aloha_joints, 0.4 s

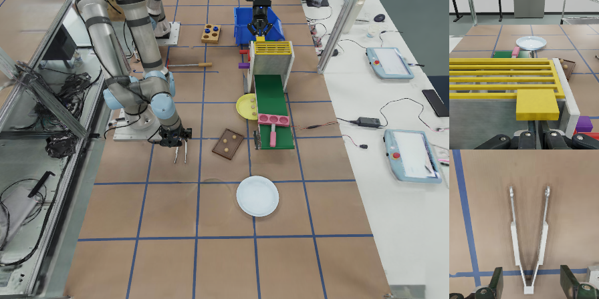R joints 20 -109 144 -116 -86 19, 222 -547 92, 0 17 -99, -100 2 0, 62. L joints -95 -119 -94 -50 28 83, 614 -53 243, -2 -88 -47, -100 2 0, 8. Camera 427 -1124 998, 0 50 -87, 100 -1 -1
[-1.658, -2.070, -1.639, -0.874, 0.495, 1.453, 0.09, 0.343, -1.896, 2.509, -2.030, -1.496, 0.337, 0.70]

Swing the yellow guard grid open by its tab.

[-1.670, -2.027, -1.586, -0.958, 0.525, 1.437, 0.09, 0.343, -1.896, 2.509, -2.030, -1.496, 0.337, 0.70]
